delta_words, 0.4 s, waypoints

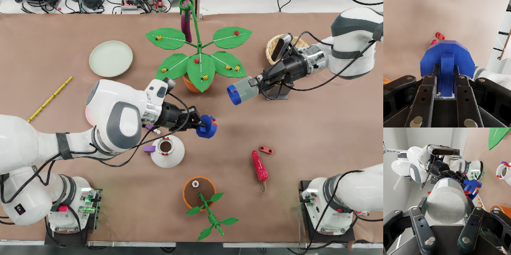R 172 639 364, -91 13 -40, 8 99 13, 65. L 20 729 279, 75 66 3, 65 -74 20, 15. Camera 1053, -1 94 35, 100 1 0

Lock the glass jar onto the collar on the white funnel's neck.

R right 10 down 10 away 10 tipaway 12 ccw 9 tipright 7 close 40 L right 31 down 74 near 3 cw 2 tipleft 14 close 15
